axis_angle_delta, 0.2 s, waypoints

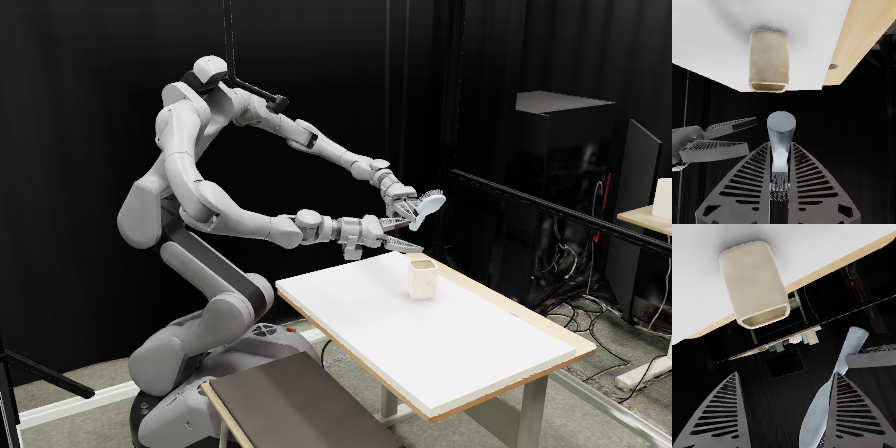R 640 43 204, 80 57 -18, -50 80 32, 119. L 626 171 218, 60 -78 -17, 79 61 0, 23. Camera 999 -1681 880, -31 89 -34, 94 33 0

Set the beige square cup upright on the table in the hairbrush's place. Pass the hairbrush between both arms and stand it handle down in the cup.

right position: -0.1 -0.3 2.5; rotation: 0.72 0.64 0.26 6.3; gripper: 12.0
left position: 0.1 -0.9 0.2; rotation: -0.07 -0.52 -0.85 0.3; gripper: 0.0
